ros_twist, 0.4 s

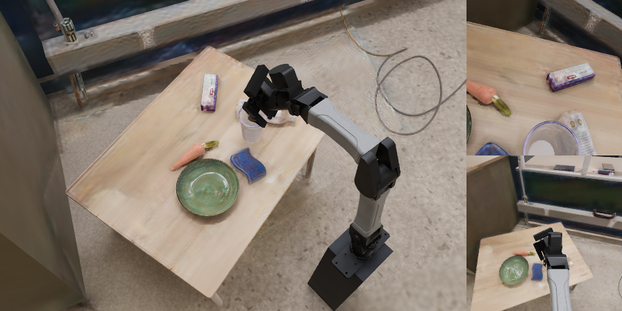R 485 -7 211, 76 19 -62, 36 -92 17, 74. Camera -65 576 1311, 37 -33 -87, -66 -75 0

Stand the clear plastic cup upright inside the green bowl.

twist: {linear: {x: 0.006, y: 0.007, z: -0.036}, angular: {x: 0.01, y: 0.02, z: 0.02}}
gripper: {position: 0.041}
